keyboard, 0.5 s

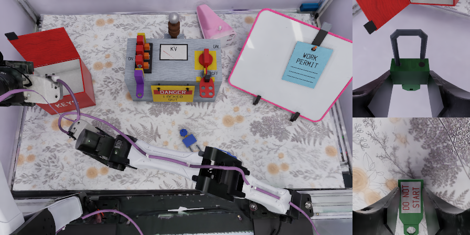R -236 859 165, -53 80 27, 47 1 88, 33. L -407 561 279, -16 83 54, -6 54 -84, 42. Camera 893, 0 95 31, 100 0 0

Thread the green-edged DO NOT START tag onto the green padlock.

R> d43 f8 s7 k5 e19 l4 x11 L> x11
